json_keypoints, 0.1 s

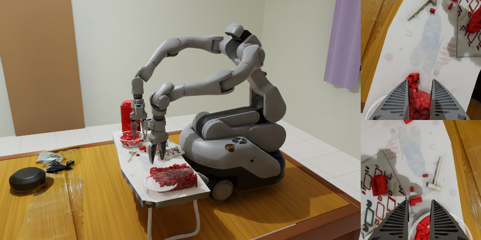R 595 -91 78, 5 23 -97, 99 -15 1, 55. L 574 229 82, 3 -11 -99, -92 -40 2, 58. Camera 958 1697 854, -31 -89 -34, -94 33 0
{"right": {"points": [588.7, -118.1, 195.0, 557.5, -85.3, 77.7, 631.8, -96.8, 78.8]}, "left": {"points": [570.4, 241.9, 201.5, 538.2, 213.4, 83.0, 609.5, 244.1, 81.6]}}

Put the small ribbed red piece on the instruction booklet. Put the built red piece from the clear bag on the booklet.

{"right": {"points": [585.6, -115.6, 195.2, 552.1, -85.2, 77.6, 628.8, -94.1, 78.8]}, "left": {"points": [577.0, 252.3, 201.6, 545.7, 223.6, 82.6, 618.1, 255.4, 82.2]}}
